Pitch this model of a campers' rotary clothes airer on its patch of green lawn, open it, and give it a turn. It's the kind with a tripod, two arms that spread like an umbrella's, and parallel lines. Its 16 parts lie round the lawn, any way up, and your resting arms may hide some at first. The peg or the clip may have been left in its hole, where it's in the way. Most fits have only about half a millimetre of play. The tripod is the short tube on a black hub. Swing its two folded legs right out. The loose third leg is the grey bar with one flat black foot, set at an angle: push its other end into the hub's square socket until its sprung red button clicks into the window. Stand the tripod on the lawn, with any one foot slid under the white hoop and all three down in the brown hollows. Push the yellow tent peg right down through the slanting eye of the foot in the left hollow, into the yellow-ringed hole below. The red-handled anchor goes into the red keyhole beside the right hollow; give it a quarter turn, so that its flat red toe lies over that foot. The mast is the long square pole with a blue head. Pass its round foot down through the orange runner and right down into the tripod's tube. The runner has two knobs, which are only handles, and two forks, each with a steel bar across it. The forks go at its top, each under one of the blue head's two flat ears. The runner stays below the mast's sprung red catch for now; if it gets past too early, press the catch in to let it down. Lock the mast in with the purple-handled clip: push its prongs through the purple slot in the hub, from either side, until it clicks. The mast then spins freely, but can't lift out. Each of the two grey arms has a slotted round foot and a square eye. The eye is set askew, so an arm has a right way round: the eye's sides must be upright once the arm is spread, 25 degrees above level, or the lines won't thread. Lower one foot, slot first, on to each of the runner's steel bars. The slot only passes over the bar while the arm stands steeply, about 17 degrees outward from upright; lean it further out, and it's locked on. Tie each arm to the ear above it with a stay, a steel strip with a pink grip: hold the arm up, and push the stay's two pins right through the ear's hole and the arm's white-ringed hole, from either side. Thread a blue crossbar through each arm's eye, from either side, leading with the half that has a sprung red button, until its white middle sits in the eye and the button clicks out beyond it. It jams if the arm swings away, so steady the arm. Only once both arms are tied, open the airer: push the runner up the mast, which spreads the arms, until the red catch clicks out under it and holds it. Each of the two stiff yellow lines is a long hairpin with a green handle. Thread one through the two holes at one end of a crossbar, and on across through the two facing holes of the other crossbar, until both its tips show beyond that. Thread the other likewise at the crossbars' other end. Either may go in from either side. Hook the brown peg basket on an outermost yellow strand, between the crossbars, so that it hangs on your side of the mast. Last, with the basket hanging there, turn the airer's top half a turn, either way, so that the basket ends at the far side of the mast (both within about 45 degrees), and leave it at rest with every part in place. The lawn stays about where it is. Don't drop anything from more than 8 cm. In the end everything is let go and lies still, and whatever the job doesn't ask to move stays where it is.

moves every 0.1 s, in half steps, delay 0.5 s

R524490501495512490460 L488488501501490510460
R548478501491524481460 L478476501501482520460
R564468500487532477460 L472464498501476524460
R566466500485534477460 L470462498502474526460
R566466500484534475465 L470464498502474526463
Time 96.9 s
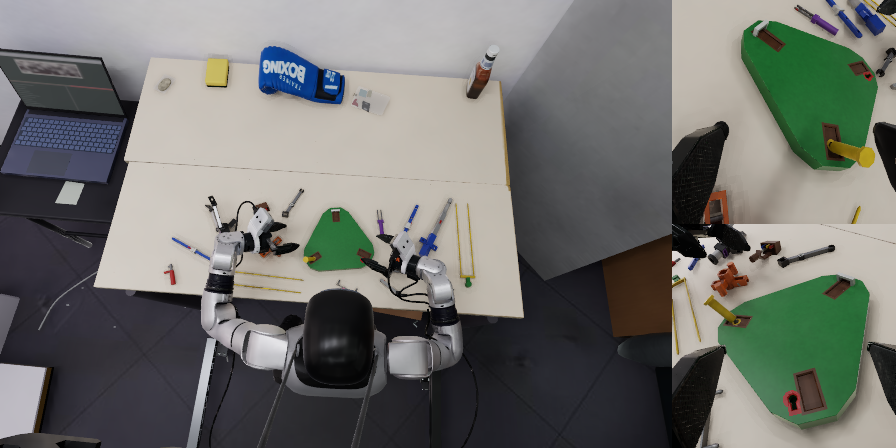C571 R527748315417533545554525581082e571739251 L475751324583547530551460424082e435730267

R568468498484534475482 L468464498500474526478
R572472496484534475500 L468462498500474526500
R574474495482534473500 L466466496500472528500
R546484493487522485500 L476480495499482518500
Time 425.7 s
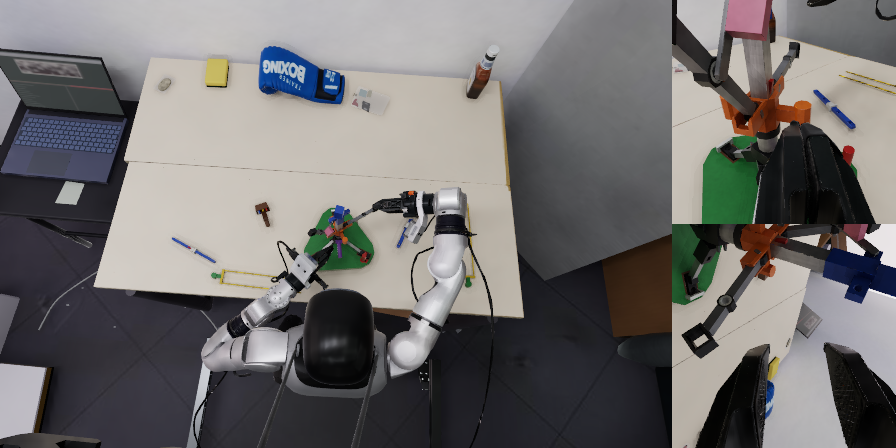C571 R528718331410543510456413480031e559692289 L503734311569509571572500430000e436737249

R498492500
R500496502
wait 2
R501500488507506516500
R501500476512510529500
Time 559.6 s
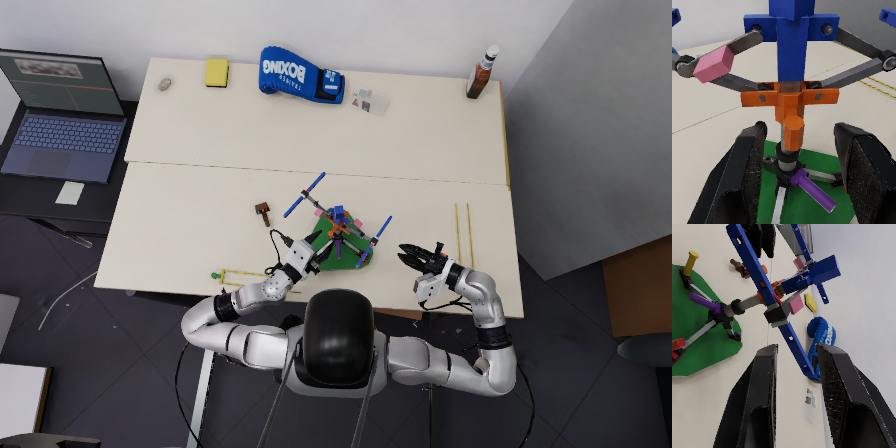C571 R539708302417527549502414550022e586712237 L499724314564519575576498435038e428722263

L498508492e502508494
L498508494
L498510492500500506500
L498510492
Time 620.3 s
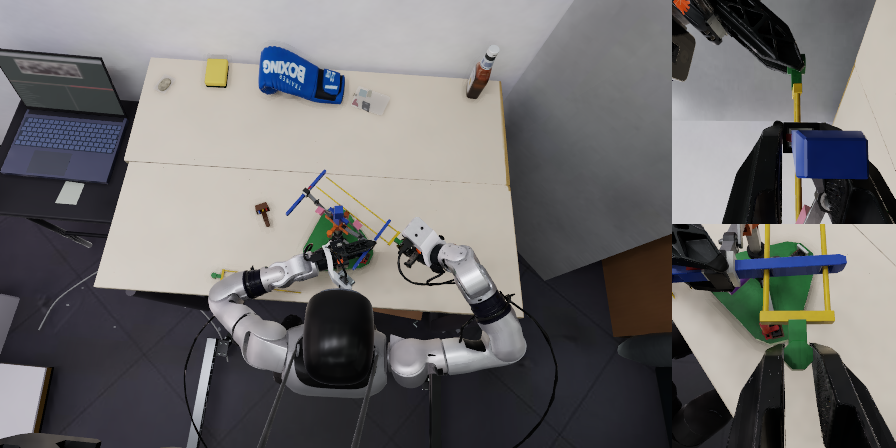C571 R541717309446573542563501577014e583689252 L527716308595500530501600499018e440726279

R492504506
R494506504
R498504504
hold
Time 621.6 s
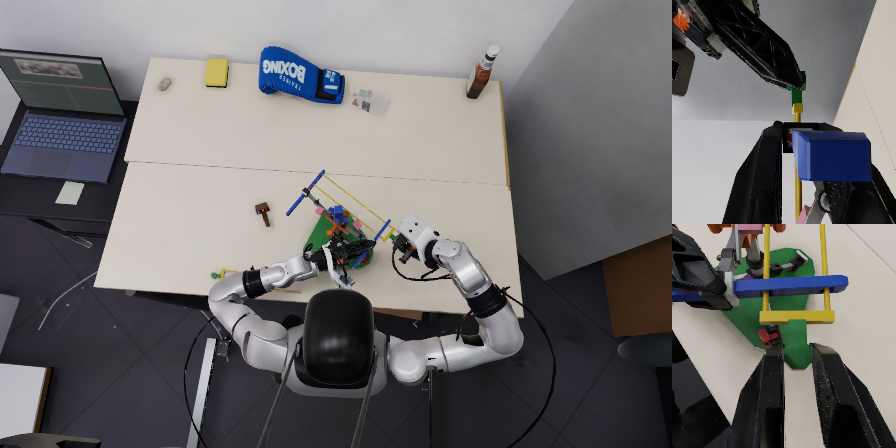C571 R538717311447573543563501578014e582689256 L527716308595500530501600499018e440726279

hold
hold
hold
R500498500500500498514 L500500500500500500515
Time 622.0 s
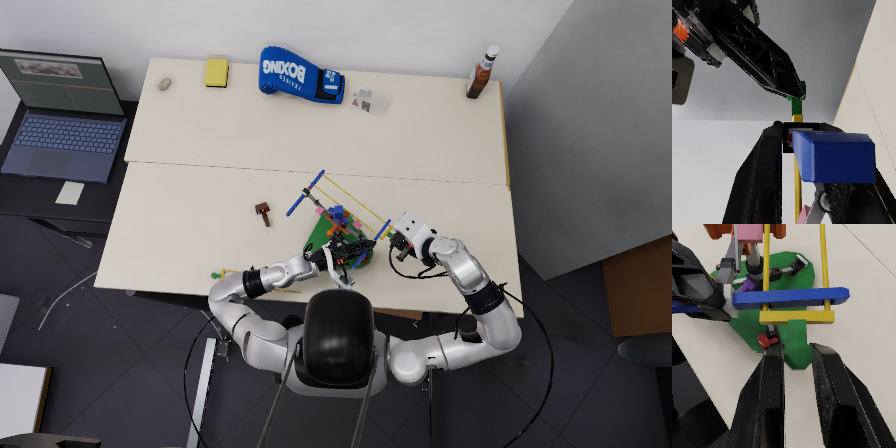C571 R537717313446573543563501578014e581689257 L527716308595500530501600499018e440726279

R500500500500500498514 L500500500500500500515
R500500500500500500511 L500498500500500500512
hold
hold
hold
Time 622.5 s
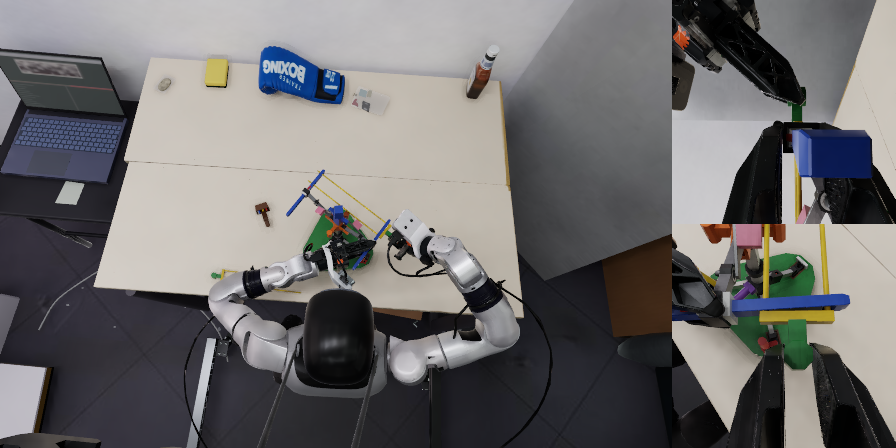C571 R536717313447573543563501578016e581689258 L527716308595500530500600499020e440726279

hold
R508492496 L490496497
R511486491 L482496493
R513484491 L481496491
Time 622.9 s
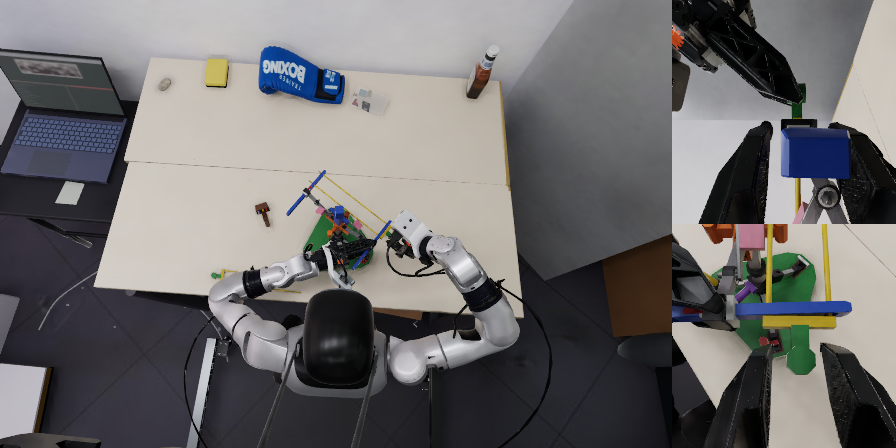C571 R536717313447573542563501578027e581689258 L527717308595501531500600499032e440726279

R512484493 L485494487
R512484495 L485496489
R512484495 L485496489
R512484495 L485496491
R512488495 L490496493
R508492498 L496498494
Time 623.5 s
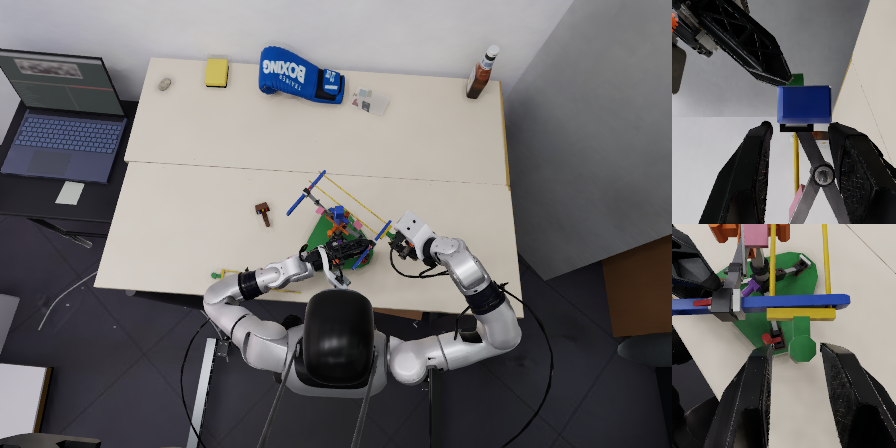C571 R538715311446573542563502578027e581689257 L524717308595501532499600500032e437725277

R504496502 L500498494
R502496502 L500498496
R502496502 L500498496
R502496502
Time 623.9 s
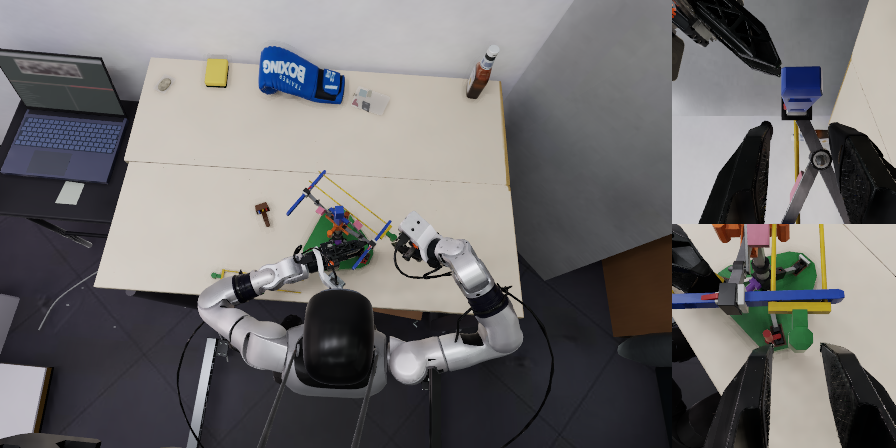C571 R539713310446573542563502578027e581688256 L521717307595501532499600500032e435724275

hold
hold
hold
hold
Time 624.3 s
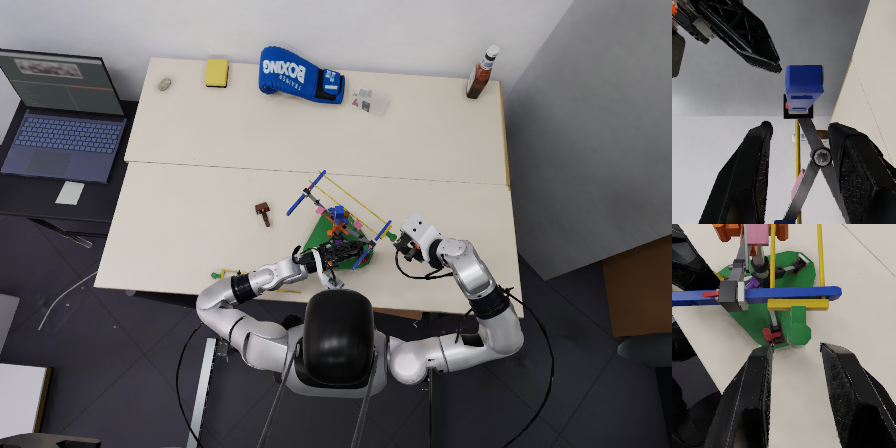C571 R539713310446573542563502578027e582688255 L521716307595500531500600500032e435724275

hold
hold
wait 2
L472494494492498504488
L441488490484494507488
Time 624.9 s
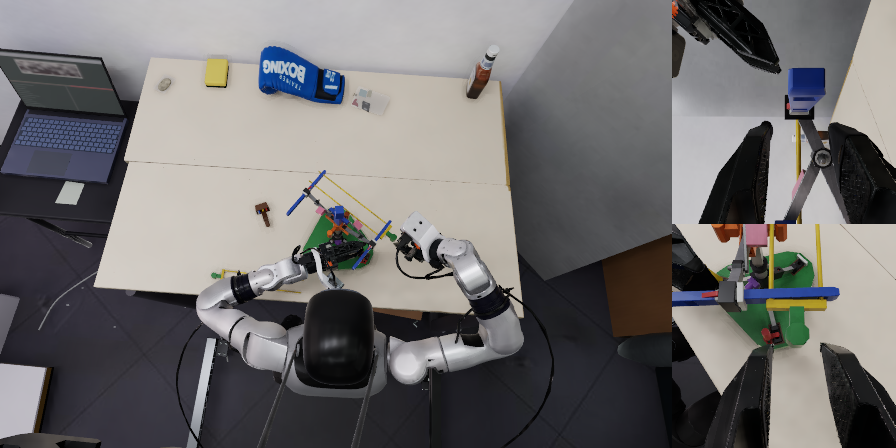C571 R540712310446573542563501577027e581688255 L521716306595500531500600499032e434724275

L429480484480494507493
L431468482476494505500
L431462486472494508500
L445464489476494505500
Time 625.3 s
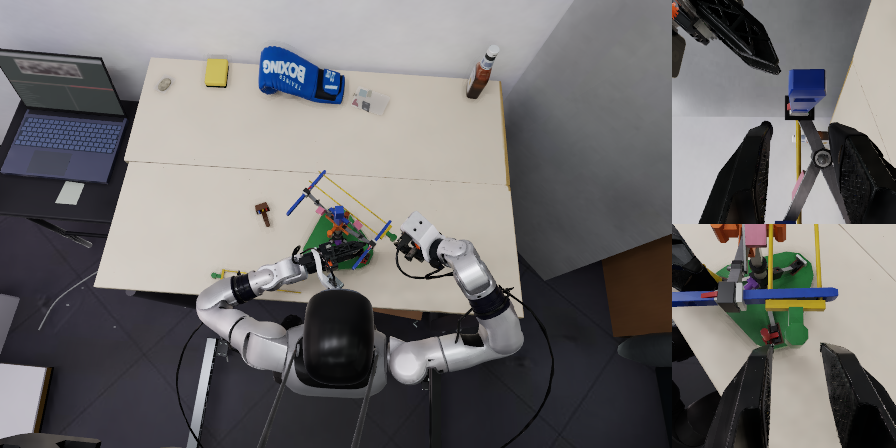C571 R540712310447573543563501577027e581688255 L519716306595501531499600498027e432721272

L443464491474494504500
L434466498472490506500
L442460504486490505500
L440466504489492513500
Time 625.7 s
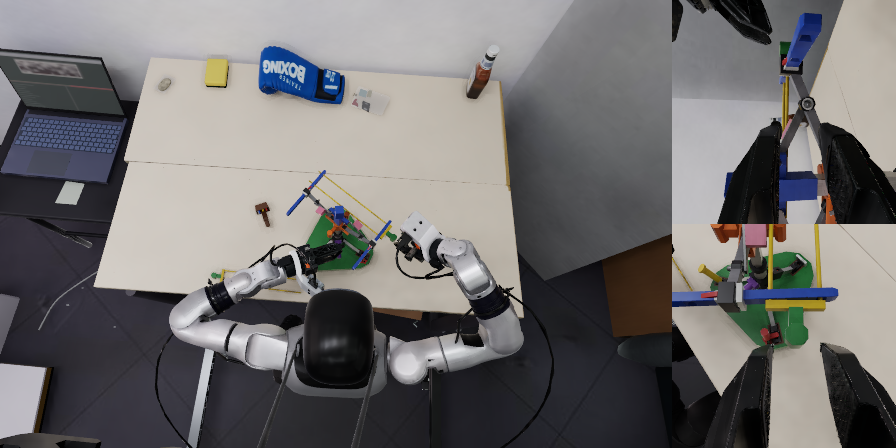C571 R540712310447573543563501578027e581688255 L505715304592516537490598482021e425709262

L428492500477488515500
L436500502477488511500
L436504500475488512500
L426512501469486514500
